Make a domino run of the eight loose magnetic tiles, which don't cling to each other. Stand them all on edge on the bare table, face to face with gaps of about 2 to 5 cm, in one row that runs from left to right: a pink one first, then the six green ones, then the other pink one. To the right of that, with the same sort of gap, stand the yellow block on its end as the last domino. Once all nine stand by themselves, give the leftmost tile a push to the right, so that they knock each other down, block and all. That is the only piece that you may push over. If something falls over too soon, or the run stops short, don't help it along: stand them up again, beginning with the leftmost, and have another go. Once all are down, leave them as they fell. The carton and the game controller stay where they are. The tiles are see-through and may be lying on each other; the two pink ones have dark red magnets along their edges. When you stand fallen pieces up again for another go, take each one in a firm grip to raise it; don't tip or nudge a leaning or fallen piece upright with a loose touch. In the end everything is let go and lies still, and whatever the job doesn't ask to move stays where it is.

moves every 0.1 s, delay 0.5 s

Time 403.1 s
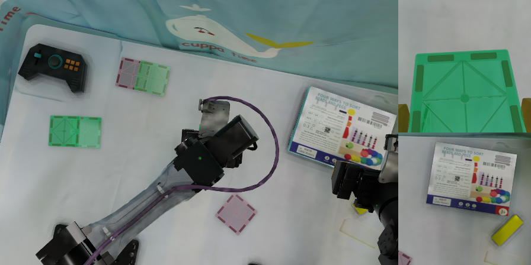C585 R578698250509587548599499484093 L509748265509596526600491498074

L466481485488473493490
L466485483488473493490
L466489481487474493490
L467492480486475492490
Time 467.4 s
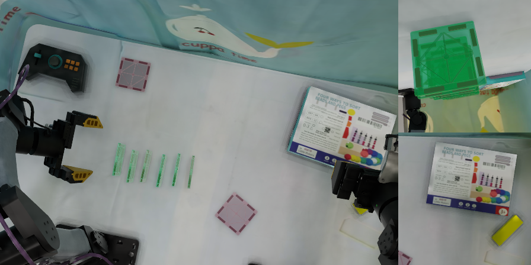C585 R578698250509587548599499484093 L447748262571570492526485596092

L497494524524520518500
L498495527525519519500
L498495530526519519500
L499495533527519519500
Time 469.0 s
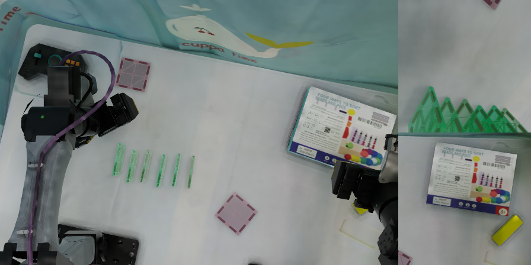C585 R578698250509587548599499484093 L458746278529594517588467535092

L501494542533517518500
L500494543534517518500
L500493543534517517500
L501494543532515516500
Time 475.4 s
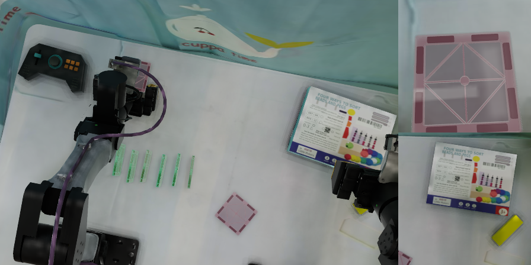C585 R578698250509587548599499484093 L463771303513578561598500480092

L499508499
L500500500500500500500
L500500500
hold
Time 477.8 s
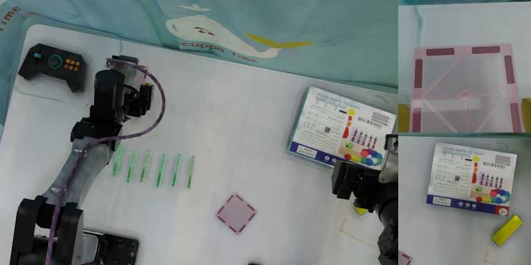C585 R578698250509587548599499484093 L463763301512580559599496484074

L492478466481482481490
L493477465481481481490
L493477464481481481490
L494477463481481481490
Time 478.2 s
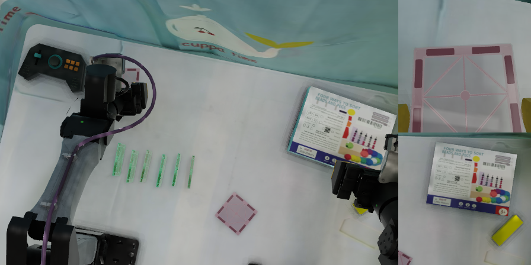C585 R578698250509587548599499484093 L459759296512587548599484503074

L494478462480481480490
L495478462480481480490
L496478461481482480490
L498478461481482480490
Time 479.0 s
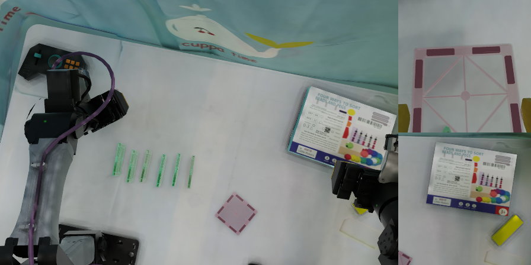C585 R578698250509587548599499484093 L451752282522594525585469542074

L503481466480481480490
L505484467480481479490
L506487468479481479490
L508491471477481478490
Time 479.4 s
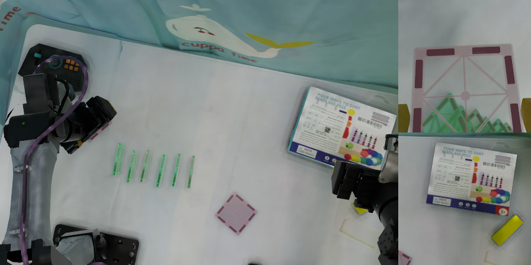C585 R578698250509587548599499484093 L447749274533593514570466562074

L509493472476481478490
L511495475476480478490
L511495478477480478490
L514499480479481479490
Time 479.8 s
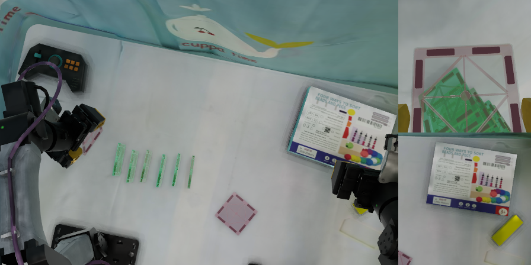C585 R578698250509587548599499484093 L444747267542590508555468577074

L515502481480483480490
L516499482484487484490
L515498485486490486490
L514497488487492488490
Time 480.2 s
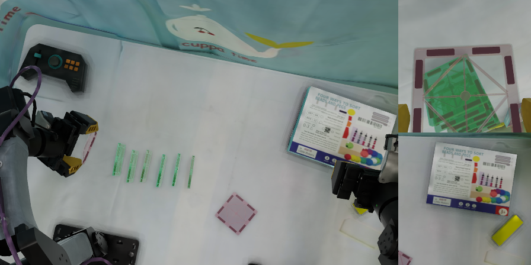C585 R578698250509587548599499484093 L443749264553585501538475589074

L513499488487493488490
L513499488488493488490
L513499489488493488490
L512499489488493489490
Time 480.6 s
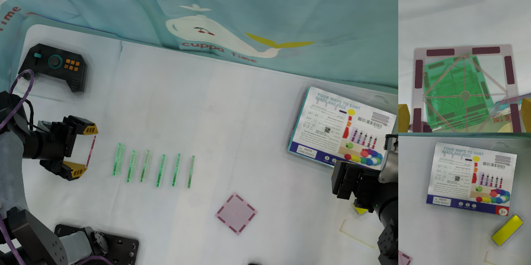C585 R578698250509587548599499484093 L444752262560580498529481594074

L512499490488493489490
L511496490489494490490
L511493490490494490490
L511491490491494491490
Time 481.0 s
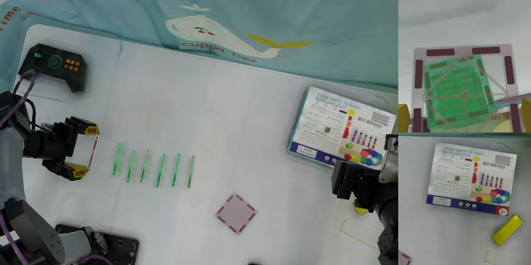C585 R578698250509587548599499484093 L444755261562578494527485595074

L511490491492494491490
L511490491492494491490
L511490491492494491490
L511490491492494491490
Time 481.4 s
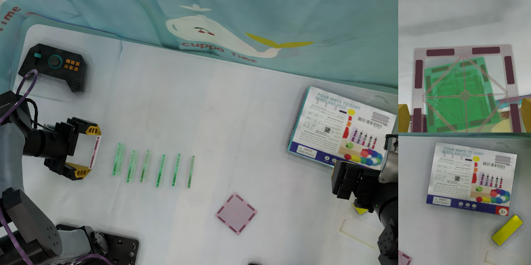C585 R578698250509587548599499484093 L444757261564577492526489596074

L511490491492494491490
L511490491492494491490
L510491490492495492490
L508492489492496493490
L506493489493497495490
L505494490494498496490
L504494491494498497490
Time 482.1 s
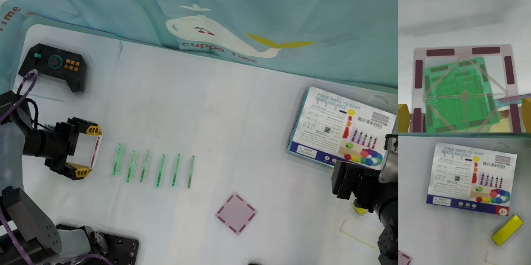C585 R578698250509587548599499484093 L445757261565576493525488596074

L504494491495499497490
L504495491495499497490
L504495491495499497490
L504495491495499497490
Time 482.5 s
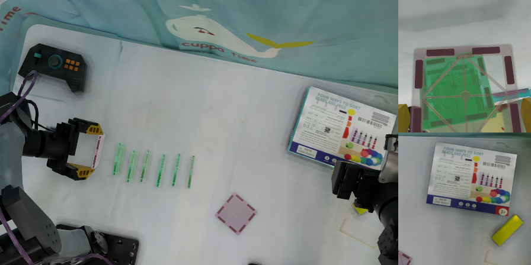C585 R578698250509587548599499484093 L446756261568573493522489597074

L503495491495499497490
L503495491495499497490
L503495491495499497490
L504495491495499497490
L504495491495499497490
L503495492496499498490
L503496494496500498490
L502496494497500498490
L504498493495499498490
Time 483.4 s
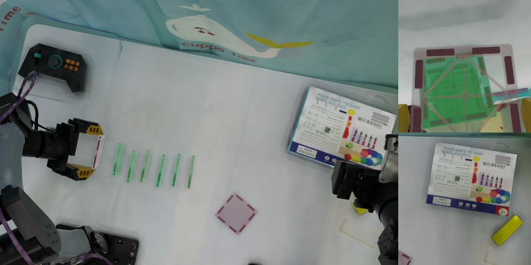C585 R578698250509587548599499484093 L446756260568573492521490597074

L505500491494499498490
L505503491493499497490
L504505492492499497490
L504506494492499497490
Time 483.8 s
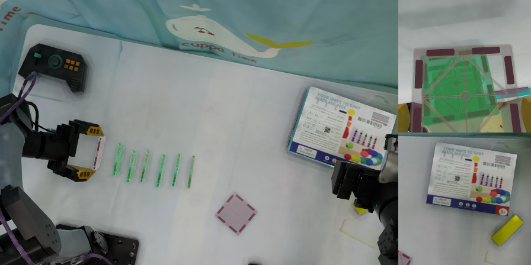C585 R578698250509587548599499484093 L446756260569572492521491597074

L503505495492499497490
L500500500500500500490
L500500500500500500490
hold
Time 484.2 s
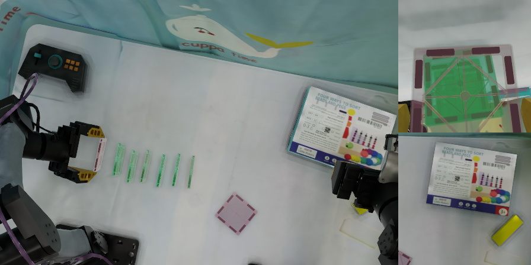C585 R578698250509587548599499484093 L447757259570571489520495598074

hold
L501499501
L501500501500500500490
L501502501499500499490
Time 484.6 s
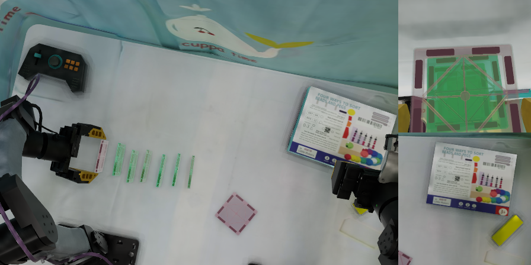C585 R578698250509587548599499484093 L447759258571569487520499598074

L501503501
L501505501497500498490
L501506501497501498490
L501506501497501499490
L500504502498501499490
L499504503499500499490
L499505503498501499490
L500500500500500500490
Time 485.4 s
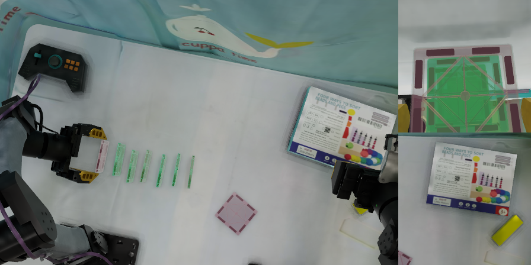C585 R578698250509587548599499484093 L448760258572567485519501598074

L500500500500500500490
hold
hold
L500500500500500501521
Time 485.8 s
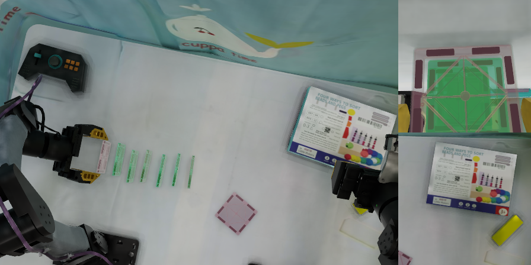C585 R578698250509587548599499484093 L448761258574565484518503598074

L500500500500500501521
L500500499500500501514
hold
hold
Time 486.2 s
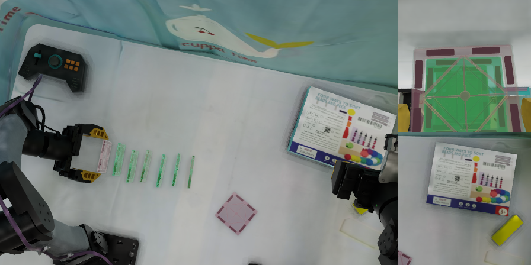C585 R578698250509587548599499484093 L448761258575564484518503598074

hold
R497503499497502501500 L493497501
R495505498494503503500 L486494502
R489512494489507505500 L480488504
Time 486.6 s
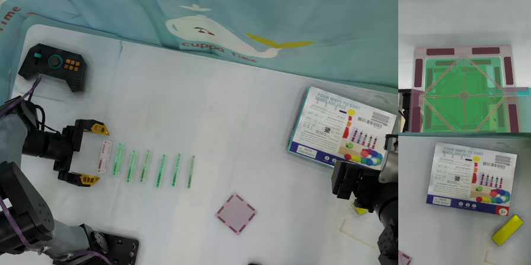C585 R578698250509587548599499484093 L448761258575565484518503598093

R483518491484509507500 L476482504
R476526486481511508500 L480480500501507502500
R474529482480513508500 L485479495502511503500
R482523482485512505500 L491484492501511503500
R481529480484512505500 L493485492504513505500
R479532479483512505500 L493484493507515507500
R477531480483511504500 L493482496509515508500
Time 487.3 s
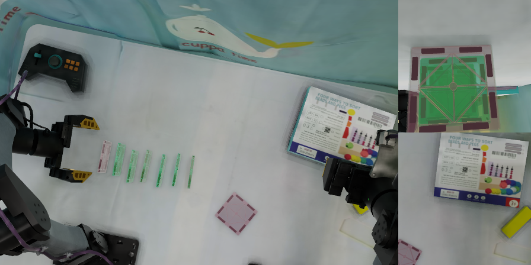C585 R574701250505591540598503481093 L443758261574566490514500599093

R476530479484511504500 L494480498512516510500
R475532479485511504500 L496480498512517510500
R474534478484511504500 L498482498512518510500
R473532479485511504500 L499483499512518511500
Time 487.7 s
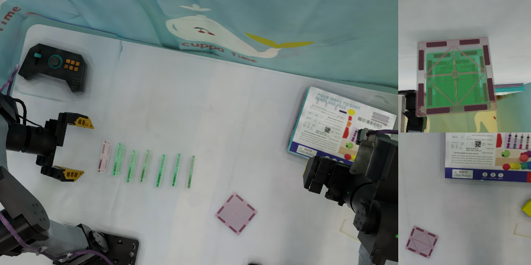C585 R565709247500596526596507472093 L440755261572568486521497598093

R472530482487511504500 L499484499512518511500
R471531483487511505500 L499483500513518511500
R470532484487512506500 L499483502514518512500
R468533485487512507500 L499484504515518512500
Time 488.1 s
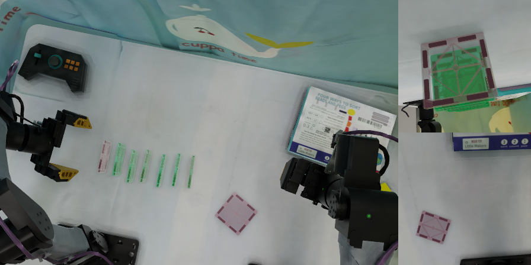C585 R557718244497599514594508465093 L439751262566574487530490595093

R469532486487511507500 L499485504514517512500
R469534486485511507500 L500486507516518513500
R469535486484512508500 L500486509518518514500
R473530487486511507500 L499487510517517513500
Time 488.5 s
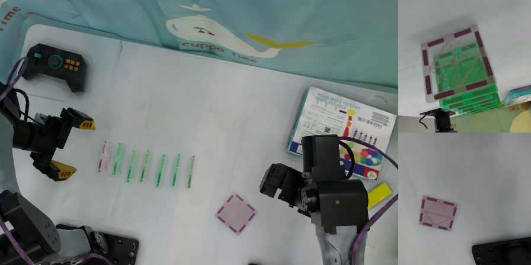C585 R548729238494600500590505457093 L441747262558580487544482588093

R474531486484511508500 L499487512519517514500
R473532486483512509500 L500487513520519515500
R476534485482511508500 L503485515523521516500
R479533485484510507500 L504484516524522517500
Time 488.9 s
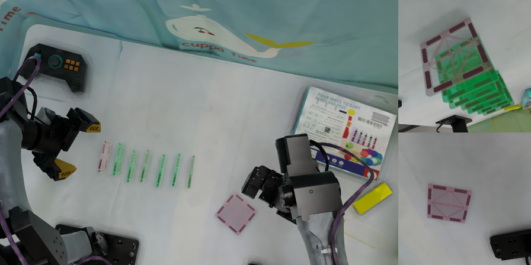C585 R539739235488599488586504449093 L444744262551585487557478579093

R485529488489507505500 L504485517524522517500
R489527489492505504500 L503487517524521517500
R491524490494503503500 L503488518524521517460
R493522490495502502500 L503489518524521517460
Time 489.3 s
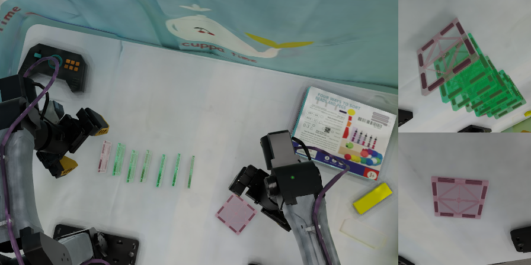C585 R533748233481596479581503442093 L446742263543590491568474568093

R494514490495502501500 L503489518524521517460
R495508490495502501500 L502489518525520517460
R496504490494502501500 L501488519525520517460
R497503488493501501500 L500488520525519516477
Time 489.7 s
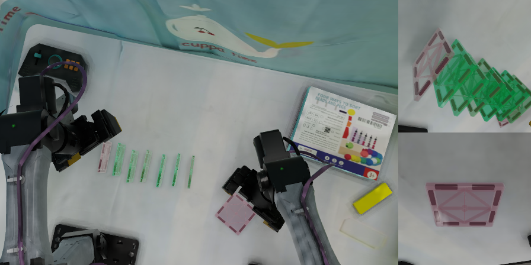C585 R530758231476593473578502437093 L451737265530595503584472546073

R498503487492501501500 L498489520522515513500
R498503486492501500500 L498489520522515513500
R498503486492501500500 L499488521523516514500
R498502487493501500500 L499487520521514512500
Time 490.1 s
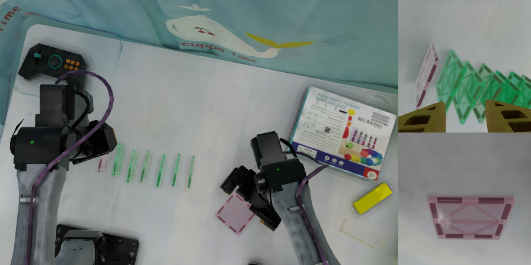C585 R529761232475594475577504436093 L455736265522597513594476524005

R498502487493501500500 L498486521523515513500
R499502487493501501500 L497486521525516514500
R499502486493501500500 L498487520524516514500
R499502486493501500500 L498484521524515512500
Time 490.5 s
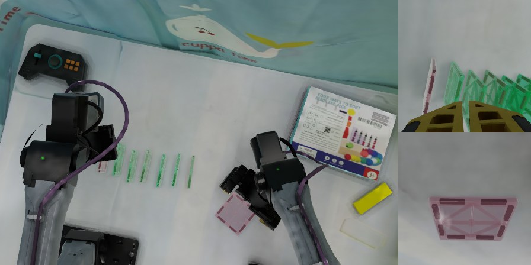C585 R529761232475593475577504436093 L456735266517596521598481510000

R499502486493501500500 L497484522520510510500
R499502486493501500500 L497485521516506507500
R499502486493501500500 L497485520514504506500
R499501488493501501500 L497486518513503505500
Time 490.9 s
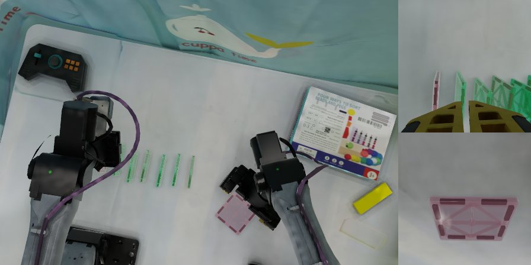C585 R529761232475593475577504436093 L457736266513594532599489491000

R499500490494500501500 L497487517512503505500
R500500492495500500500 L498487516512502504500
R501499492496500500500 L498487516512502504500
R501499492496500499500 L498487516512502504500
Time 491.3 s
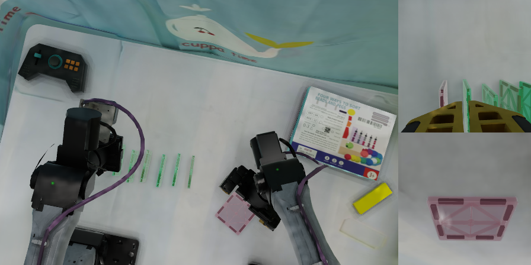C585 R529761231475593474577503436093 L457735267512592537599494484000

R501499492496500499500 L498486516512502504500
R501499493496500499500 L498486516512502504500
R501499493496500499500 L498485516512502504500
R501499493496500500500 L498486516512502504500
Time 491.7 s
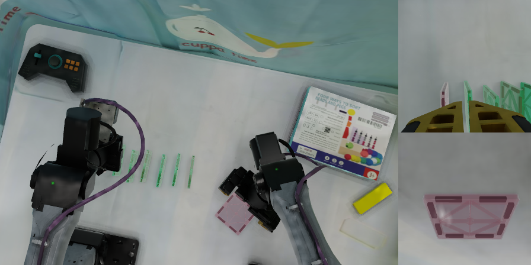C585 R528761230474593473576503436093 L457735267511592538598495483000

R501499493496500500500 L498485516512502504500
R501499493496500500500 L498485516512502504500
R501499493496500499500 L498486516512502504500
R502499493496500499500 L498485516512502504500
R502499493496500499500 L497485516512502504500
R502499493496500499500 L498485516512502504500
R502499493496500499500 L498486516512502504500
R502499493496500499500 L498486516512501504500
R501499494497500499500 L497486516512501504500
R501499496 L497485516512501504500
L498486516511502504500
L498486516511501504500
L498486516511501504500
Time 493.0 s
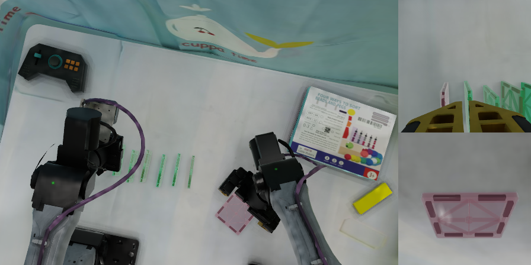C585 R528762230474592471576502435093 L457735267511592538598495483000

L498486516511501504500
R499503499 L498486516511501504500
R499506499 L498486516511501504500
R498507500 L498486515511501503500
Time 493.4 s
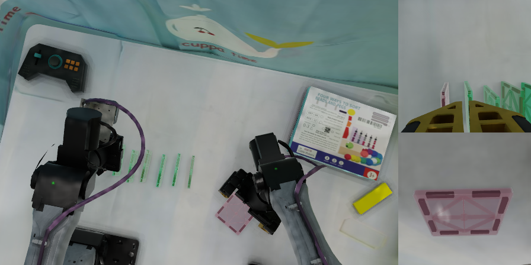C585 R528761229474592469576500435093 L457735267511592538598495483000

R498508502 L498487514510501502500
R497509504 L499487513510502502500
R497509505503500501500 L499488513509502502500
R496511507504500502500 L499488512509501502500
R495511509504500502500 L499488512509501502500
R495510509504500502500 L498488512509501502500
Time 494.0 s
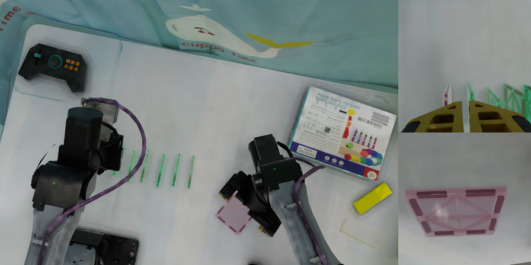C585 R528762227475591467576498436093 L457735268510591540599497483000

R495510509505500502500 L498488512509501502500
R495511508505500502500 L499488512509501502500
R495510508505500502500 L499488512509501502500
R495511509505500501500 L499489512508501502500
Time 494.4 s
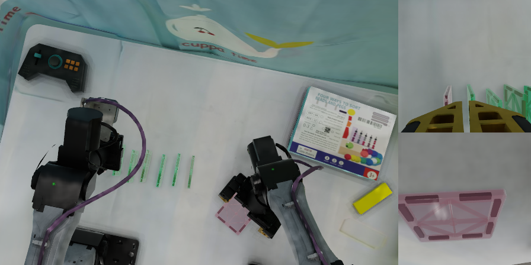C585 R528764226475591465576496436093 L457735268510591540598497483000

R495511510505500501500 L498489512508501502500
R496510509505500501500 L498489512509501502500
R497510509505500502500 L499488512509501502500
R497510509505500502500 L499489512508501502500
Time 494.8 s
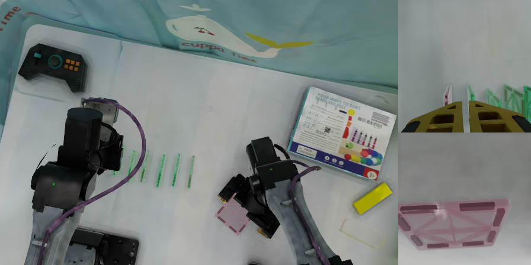C585 R528767225475590465577496436093 L457735268510591540598497483000

R500500500500500500500 L498489512508501502500
R500500500 L498489512508501502500
L499489512508501502500
L499489512508501502500
